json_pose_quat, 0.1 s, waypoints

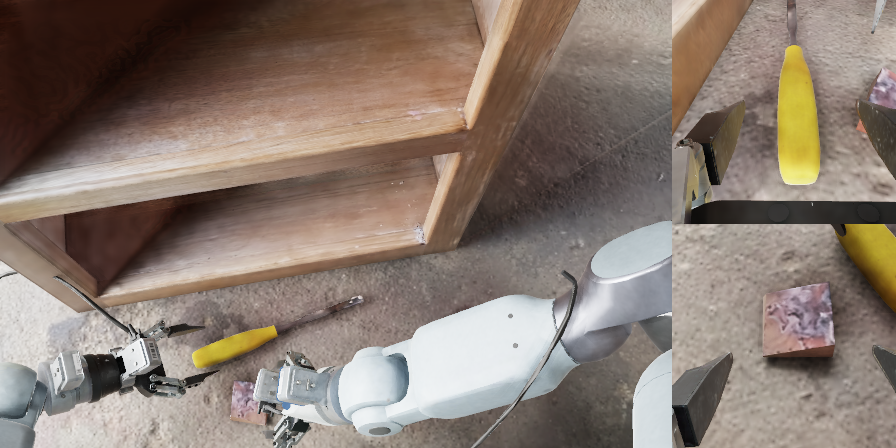R 249 85 58, 12 50 -86, 97 -23 0, 91. L 336 175 58, 23 -85 -47, -97 -26 0, 72. Camera 103 -3 1212, 34 -3 -94, -10 -99 0
{"right": {"position": [0.249, 0.085, 0.058], "rotation": [0.167, -0.756, -0.597, -0.211], "gripper": 0.091}, "left": {"position": [0.336, 0.175, 0.058], "rotation": [0.313, 0.682, -0.522, 0.406], "gripper": 0.072}}

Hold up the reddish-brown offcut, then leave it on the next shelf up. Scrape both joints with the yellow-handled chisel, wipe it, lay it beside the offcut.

{"right": {"position": [0.247, 0.088, 0.044], "rotation": [0.166, -0.757, -0.597, -0.209]}, "left": {"position": [0.337, 0.164, 0.044], "rotation": [0.313, 0.682, -0.520, 0.408], "gripper": 0.071}}
